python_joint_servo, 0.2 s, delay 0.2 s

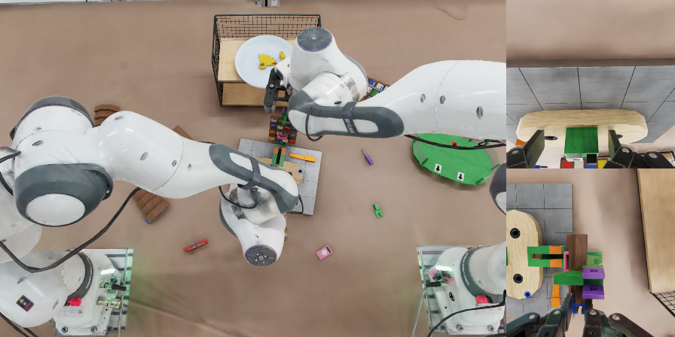R joints 56 21 -10 -112 6 133 -36, 418 -78 131, 1 0 -100, 98 -19 1, 15. L joints -39 35 -37 -124 98 125 42, 270 -13 42, 69 -14 -71, 20 98 0, 67. Camera -41 28 1065, 32 2 -95, -1 -100 -3
right.servo_j([0.971, 0.373, -0.175, -1.955, 0.104, 2.321, -0.628])
right.gripper.move(0.015)
left.servo_j([-0.686, 0.606, -0.639, -2.158, 1.715, 2.186, 0.729])
left.gripper.move(0.067)

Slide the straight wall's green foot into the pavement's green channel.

right.gripper.move(0.000)
left.servo_j([-0.685, 0.590, -0.642, -2.170, 1.714, 2.177, 0.727])
